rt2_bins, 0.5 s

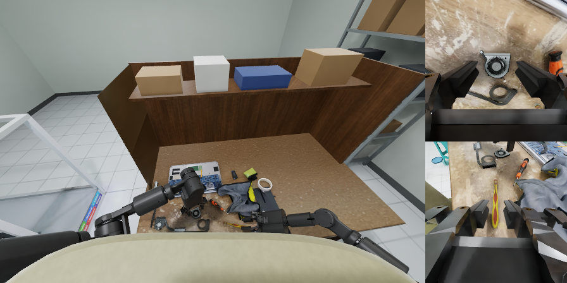R 364 -161 44, 15 70 -70, 98 -21 0, 27. L 437 93 28, 0 0 -100, 46 -89 0, 63. Base. Camera 117 0 833, 73 0 -68, 0 -100 0

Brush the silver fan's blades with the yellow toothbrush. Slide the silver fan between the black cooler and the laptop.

0 127 127 124 128 128 129 161 126 128 123 128 128 127 41 128 128 128
